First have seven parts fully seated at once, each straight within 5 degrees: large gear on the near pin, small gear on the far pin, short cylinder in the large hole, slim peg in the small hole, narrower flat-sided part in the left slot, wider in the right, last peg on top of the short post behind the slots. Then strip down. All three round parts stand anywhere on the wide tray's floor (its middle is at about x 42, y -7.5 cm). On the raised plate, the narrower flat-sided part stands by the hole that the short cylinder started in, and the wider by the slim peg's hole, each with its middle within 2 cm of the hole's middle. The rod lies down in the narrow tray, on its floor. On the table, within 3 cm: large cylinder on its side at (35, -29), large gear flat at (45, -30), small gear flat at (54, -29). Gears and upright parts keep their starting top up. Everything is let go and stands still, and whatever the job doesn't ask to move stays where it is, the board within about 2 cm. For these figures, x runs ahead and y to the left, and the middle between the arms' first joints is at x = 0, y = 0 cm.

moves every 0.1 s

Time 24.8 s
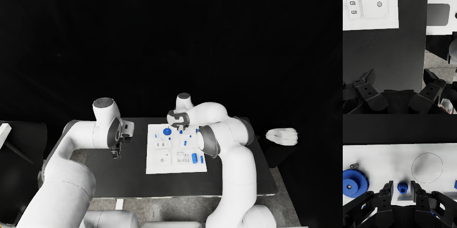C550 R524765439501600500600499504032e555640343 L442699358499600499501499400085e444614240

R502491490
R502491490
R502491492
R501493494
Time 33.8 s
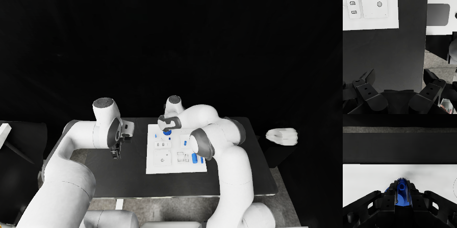C550 R502763446491598519600508506014e548642343 L442699358499600499501499400085e444614240

hold
R500501500
R500502500
hold
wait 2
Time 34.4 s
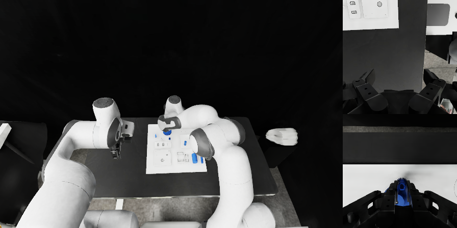C550 R502763446492598518600508506014e548643343 L442699358499600499501499400085e444614240

R500500500
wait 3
R500501500
R500501500499499499490
R500501501498499499490
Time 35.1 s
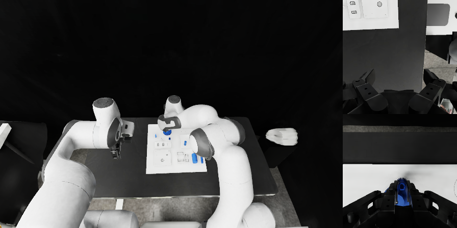C550 R502763446492598518600507506014e548643343 L442699358499600499501499400085e444614240

R500502501495499498490
R500503502494500498490
R500505502492500497490
R499506502491499497490
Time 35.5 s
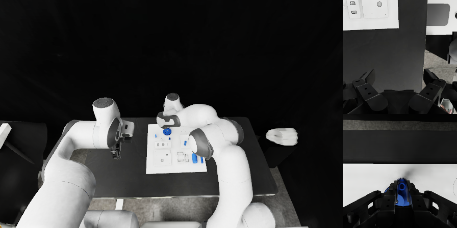C550 R502763446494599513600505505014e547645344 L442699358499600499501499400085e444614240

R499508502490499497490
R499509502490499497490
R500511502491499498490
R500511502492499498490
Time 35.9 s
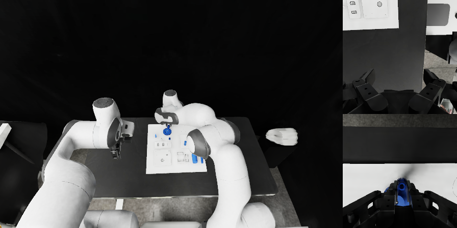C550 R502765447499600503600501505014e546650347 L442699358499600499501499400085e444614240

R500511501495499499490
R500509501497499500490
R500506500
R500503500
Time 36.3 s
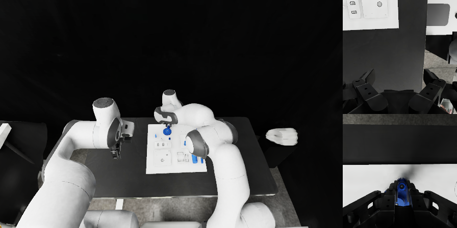C550 R502767447500600500600500504014e545653348 L442699358499600499501499400085e444614240

R500503500
R500503500
R500503500
R500503500
R500503500
R500503500
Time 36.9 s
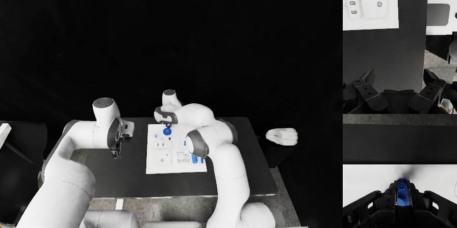C550 R502767447500600500600500505014e545653348 L442699358499600499501499400085e444614240

R500502500499500501514
R500500500499500501510
R500500500499500501510
R499498500
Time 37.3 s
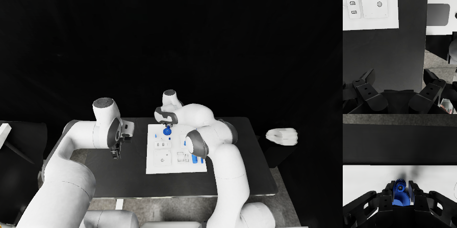C550 R502767448500600499600500505025e545654349 L442699358499600499501499400085e444614240

R498493498
R498491497
R498487496
R498482496
R498476495
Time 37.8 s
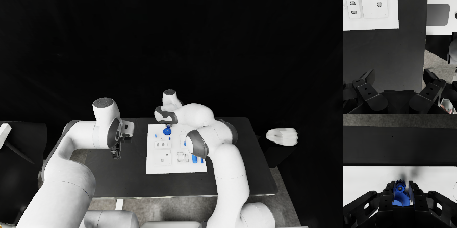C550 R502766448500600500600500505024e545654349 L442699358499600499501499400085e444614240

R498471494
R509469491
R519469488
R534474484
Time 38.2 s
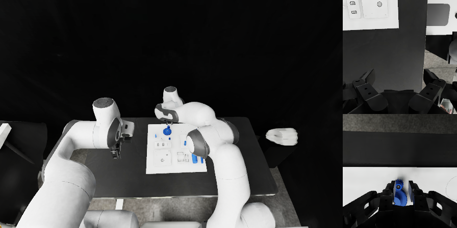C550 R504761450500600500600500506024e547652348 L442699358499600499501499400085e444614240

R545481479
R546486475499501500500
R546488474
R544489474
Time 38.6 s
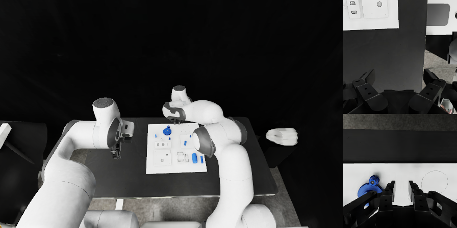C550 R519760448501600499600499505024e552647346 L442699358499600499501499400085e444614240

R540489475
R542488475
R543488475
R540488476
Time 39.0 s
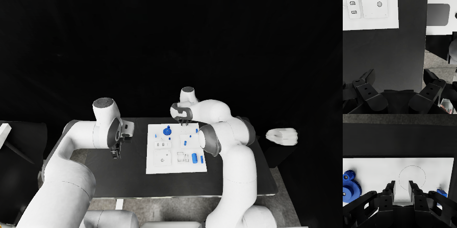C550 R532760446502600498600499505024e558642345 L442699358499600499501499400085e444614240

R541488476
R538488476
R534488477
R526489479
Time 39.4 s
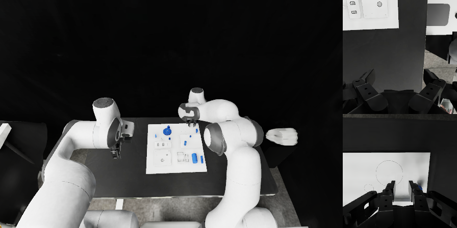C550 R544760444501600498600499505024e562639343 L442699358499600499501499400085e444614240

R519491480
R514493482
R511494483
R509495484
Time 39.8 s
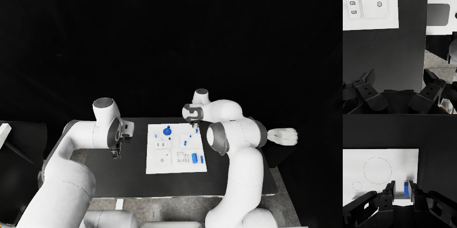C550 R551761442501600498600499505024e565638342 L442699358499600499501499400085e444614240

R508494485
R506493485
R503494486
R501496487
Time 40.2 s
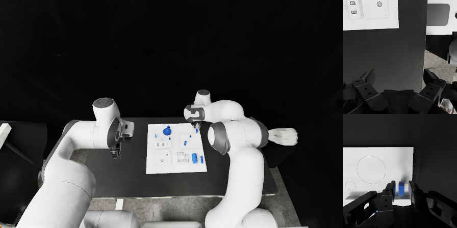C550 R554762442501600498600499505024e566638342 L442699358499600499501499400085e444614240

R500497487
R499496488
R498495489
R498493490
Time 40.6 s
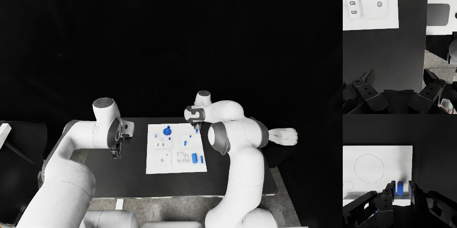C550 R554763441501600498600499505024e566637342 L442699358499600499501499400085e444614240

R497493490
R498493489
R498494489
R499496490
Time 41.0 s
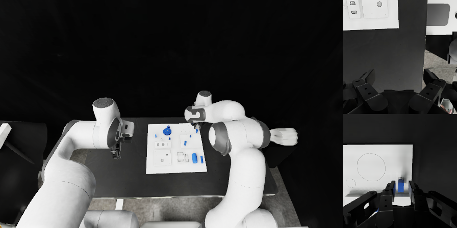C550 R554761440500600500600500505024e566636340 L442699358499600499501499400085e444614240

R499499493
R498502497
R498503500
R499503502
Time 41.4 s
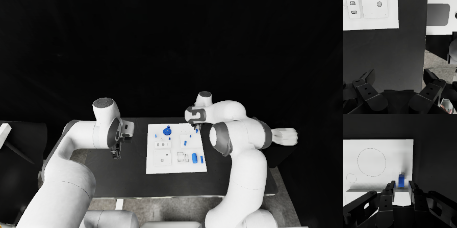C550 R554761438500600499600500505024e566634339 L442699358499600499501499400085e444614240

R500502503
R500502504
R500502504
R500502504
R499502504
R499502504
R500502504
R500502504
R500502503
R500502502
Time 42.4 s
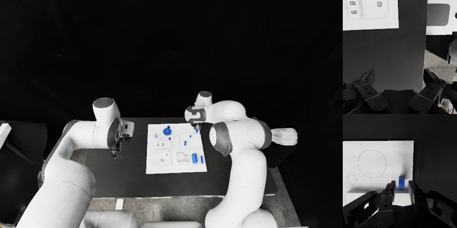C550 R553761439500600500600500505024e566635340 L442699358499600499501499400085e444614240

hold
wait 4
R500503498500501500500
R500506498500502500500
R500509497500503500500
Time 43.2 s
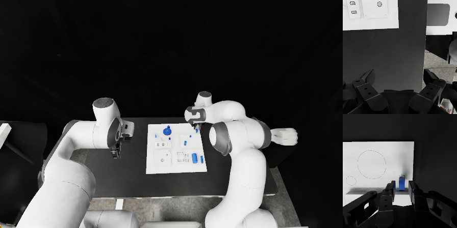C550 R553762439500600499600500505024e566635340 L442699358499600499501499400085e444614240

R500510498500503500500
R500510498501504500500
R500510499501505499500
R500509499501505499500
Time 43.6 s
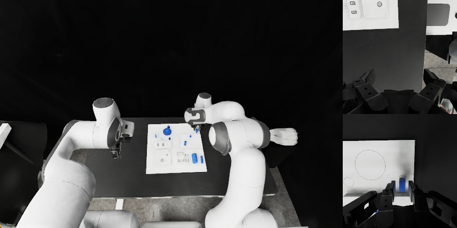C550 R553764438499600499600501504024e566636341 L442699358499600499501499400085e444614240

R501508498501504499500
R501506499501503499500
R501503499
R501502499
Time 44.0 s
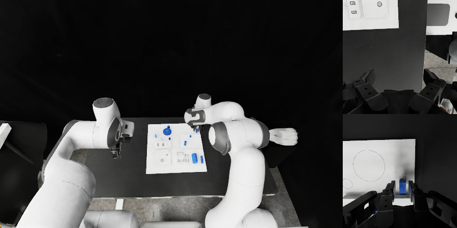C550 R553766438499600499600501503024e566637342 L442699358499600499501499400085e444614240

hold
hold
R501501499
R501501498
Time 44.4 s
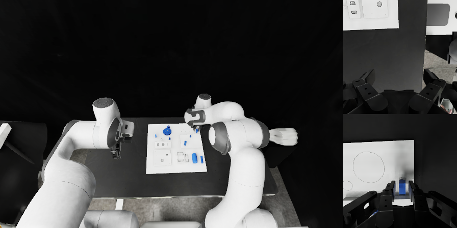C550 R553766439499600500600501501024e566637342 L442699358499600499501499400085e444614240

R500501497
R500500497
R500500498
hold
